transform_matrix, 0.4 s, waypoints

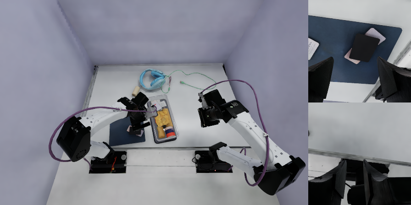R 154 -244 152, 29 6 -96, 21 -98 0, 29. L 190 140 77, 7 -24 -97, -96 -29 1, 75. Camera -114 37 846, 51 0 -86, 0 -100 0
right matrix: 0.933 0.212 0.289 0.154 0.204 -0.977 0.058 -0.244 0.295 0.004 -0.955 0.152; gripper: 0.029
left matrix: 0.283 -0.957 0.066 0.190 -0.927 -0.290 -0.237 0.140 0.246 0.006 -0.969 0.077; gripper: 0.075

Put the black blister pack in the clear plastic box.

right matrix: 0.933 0.212 0.290 0.154 0.204 -0.977 0.059 -0.244 0.296 0.004 -0.955 0.152; gripper: 0.028
left matrix: -0.013 -1.000 -0.017 0.162 -0.951 0.018 -0.308 0.152 0.308 0.013 -0.951 0.062; gripper: 0.074
